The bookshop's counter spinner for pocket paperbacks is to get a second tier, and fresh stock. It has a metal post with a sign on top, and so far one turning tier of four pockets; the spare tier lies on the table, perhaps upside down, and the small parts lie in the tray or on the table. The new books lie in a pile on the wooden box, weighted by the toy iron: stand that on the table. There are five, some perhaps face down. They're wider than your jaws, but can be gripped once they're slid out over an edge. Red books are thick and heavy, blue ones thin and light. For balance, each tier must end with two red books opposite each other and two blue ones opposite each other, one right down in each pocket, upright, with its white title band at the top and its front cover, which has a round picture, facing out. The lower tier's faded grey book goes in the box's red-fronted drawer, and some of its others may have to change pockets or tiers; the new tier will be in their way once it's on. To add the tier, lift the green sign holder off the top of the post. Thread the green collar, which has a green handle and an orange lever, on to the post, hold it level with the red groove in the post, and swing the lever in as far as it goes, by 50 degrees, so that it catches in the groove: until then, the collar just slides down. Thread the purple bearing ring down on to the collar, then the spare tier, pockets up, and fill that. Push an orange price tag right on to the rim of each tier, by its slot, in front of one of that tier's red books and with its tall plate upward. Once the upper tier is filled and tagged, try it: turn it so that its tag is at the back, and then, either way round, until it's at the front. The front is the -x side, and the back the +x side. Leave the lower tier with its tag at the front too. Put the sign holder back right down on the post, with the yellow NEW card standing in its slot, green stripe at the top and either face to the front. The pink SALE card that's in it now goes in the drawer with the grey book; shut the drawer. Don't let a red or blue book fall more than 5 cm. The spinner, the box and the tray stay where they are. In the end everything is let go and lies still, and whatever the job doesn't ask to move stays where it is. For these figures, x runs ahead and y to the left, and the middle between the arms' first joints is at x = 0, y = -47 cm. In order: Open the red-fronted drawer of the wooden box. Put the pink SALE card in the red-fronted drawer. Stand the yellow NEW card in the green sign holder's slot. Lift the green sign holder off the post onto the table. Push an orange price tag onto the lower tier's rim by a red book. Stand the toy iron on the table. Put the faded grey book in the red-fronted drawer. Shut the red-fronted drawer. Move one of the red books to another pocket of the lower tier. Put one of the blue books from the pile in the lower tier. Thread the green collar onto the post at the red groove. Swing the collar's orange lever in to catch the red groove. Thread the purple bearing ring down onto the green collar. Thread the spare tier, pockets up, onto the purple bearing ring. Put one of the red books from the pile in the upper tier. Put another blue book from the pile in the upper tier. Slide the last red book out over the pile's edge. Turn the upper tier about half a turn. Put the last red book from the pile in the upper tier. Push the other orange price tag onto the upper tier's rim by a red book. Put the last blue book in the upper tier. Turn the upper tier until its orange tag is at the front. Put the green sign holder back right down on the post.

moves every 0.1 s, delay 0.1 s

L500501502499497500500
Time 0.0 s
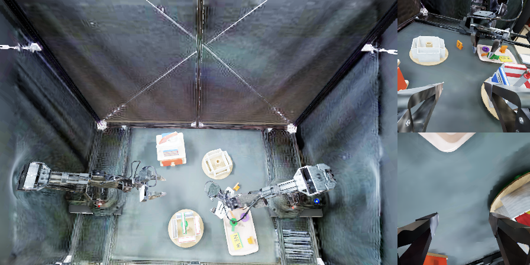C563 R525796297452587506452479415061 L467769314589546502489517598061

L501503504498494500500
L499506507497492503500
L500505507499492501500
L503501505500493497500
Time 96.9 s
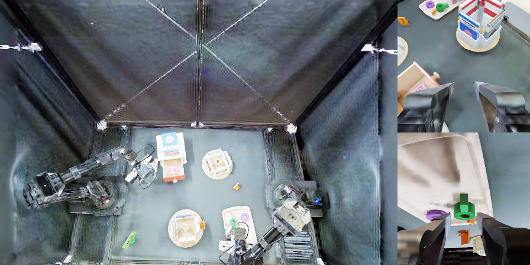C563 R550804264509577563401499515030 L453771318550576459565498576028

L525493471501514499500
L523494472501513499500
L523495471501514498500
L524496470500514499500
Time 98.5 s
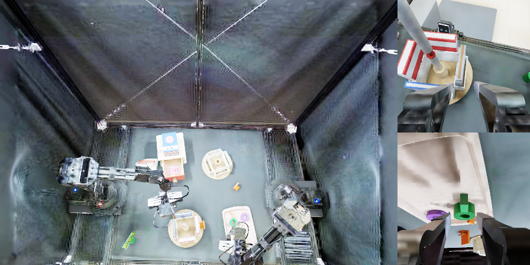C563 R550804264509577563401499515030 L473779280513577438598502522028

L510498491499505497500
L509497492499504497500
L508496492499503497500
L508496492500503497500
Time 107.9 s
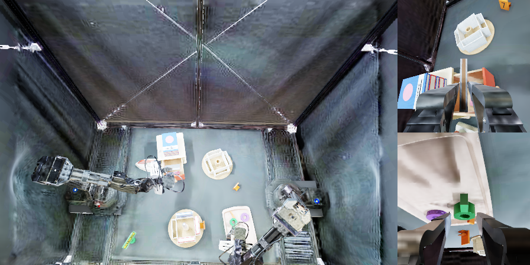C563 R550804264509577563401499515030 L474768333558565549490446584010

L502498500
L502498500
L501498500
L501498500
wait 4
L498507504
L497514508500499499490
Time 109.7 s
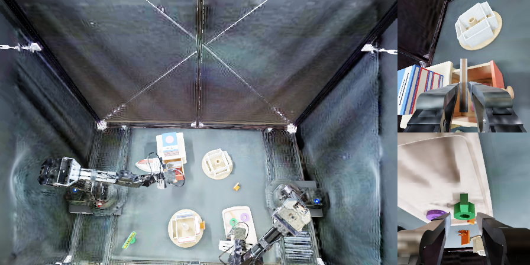C563 R550804264509577563401499515030 L475781342560563549487447584010

L492518507
L492516507
L492515506
L492515506
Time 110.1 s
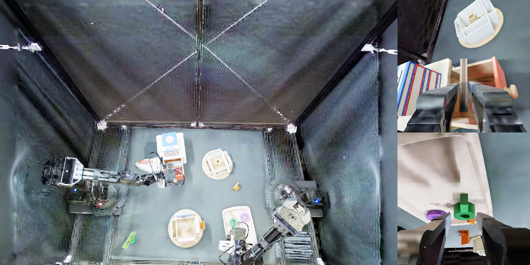C563 R550804264509577563401499515030 L475784344560563549487447584010

L492515506
L492514505
L491512504
L492509502
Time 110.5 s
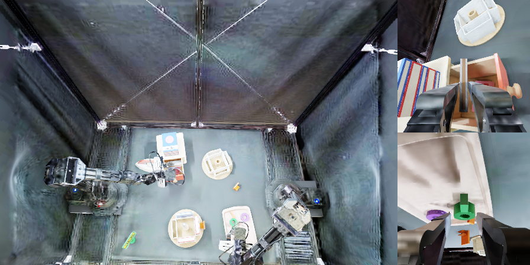C563 R550804264509577563401499515030 L475786345560563549487447584010

L492508501
L492508501
L492508501
L492508501
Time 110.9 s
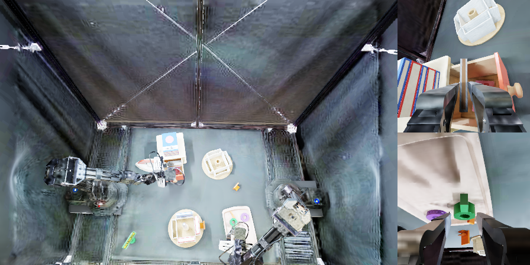C563 R550804264509577563401499515030 L474787345560563549488447584010

L494505502
L496503502
L498502502
hold
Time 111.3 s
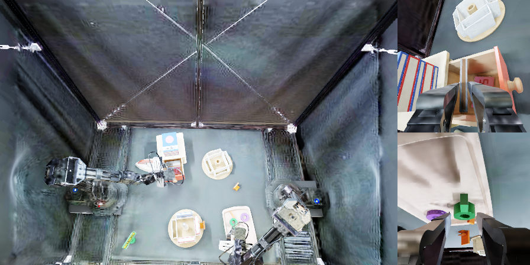C563 R550804264509577563401499515030 L473788346559564549488447584010

hold
L500500500500500500514
L500499500500500500514
L500499500500500500511
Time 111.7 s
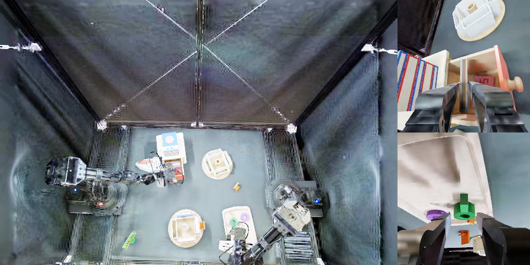C563 R550804264509577563401499515030 L473789346559564549488447584017

hold
hold
hold
hold
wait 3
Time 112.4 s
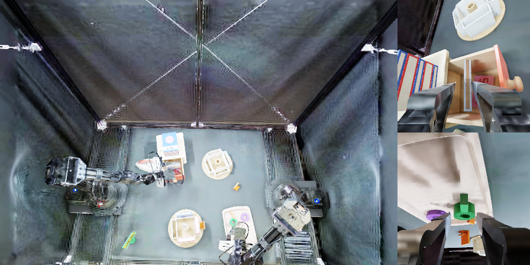C563 R550804264509577563401499515030 L472789346558565549488447584023

hold
L497489497
L493480494
L491470491
L491466488
L497459490497498497500
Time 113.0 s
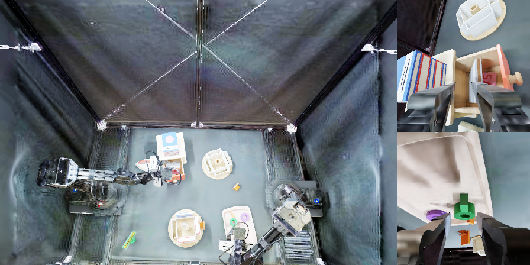C563 R550804264509577563401499515030 L469782345557565550489445583023

L502454493496496495500
L506457492494490493500
L508462488492485491500
L512476479492483490477
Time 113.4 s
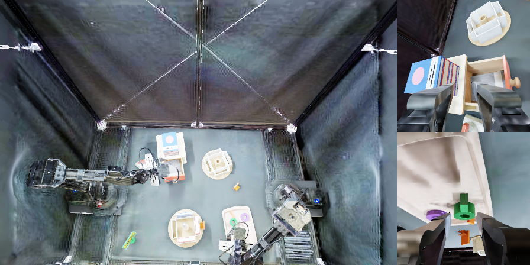C563 R550804264509577563401499515030 L467769343555565553479450584023

L515486472492483490477
L516500470493483491490
L515509472494483491500
L514515475494484491500
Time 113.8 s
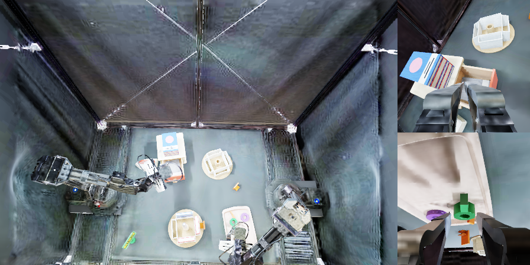C563 R550804264509577563401499515030 L470767335549565558454463580000

L514518476494484491500
L513520479494484491500
L512522480493484492500
L512524482493484492500
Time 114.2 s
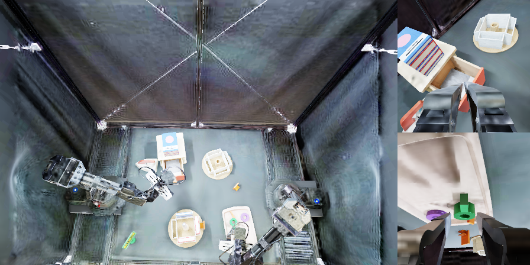C563 R550804264509577563401499515030 L472774329542566563435474571000

L511525483493483492500
L509527486493483491500
L508528488493483491500
L507527492493484492500
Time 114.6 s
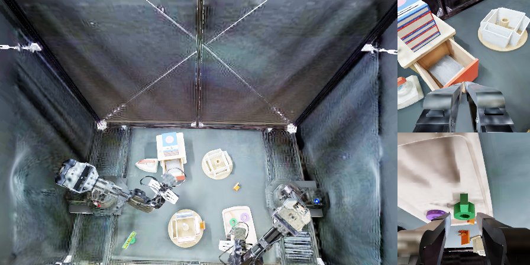C563 R550804264509577563401499515030 L474785324532568565416489553000

L506524494494487493500
L506517496496491495500
L506514497498496497500
L505512498
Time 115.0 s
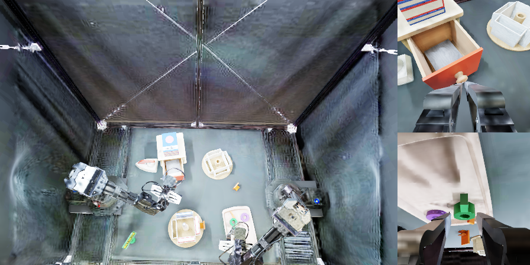C563 R550804264509577563401499515030 L474793323526571566408498539000

L505511499
L503510500
L502509501
L500509502
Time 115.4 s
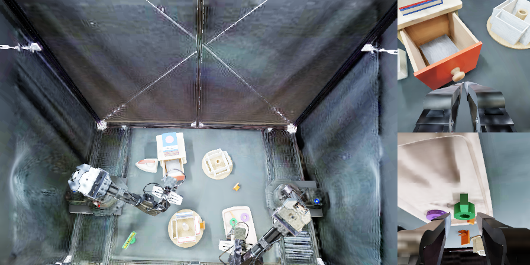C563 R550804264509577563401499515030 L476796322527571565407500538000

L500510502
L500510502
L500507502
L499504502
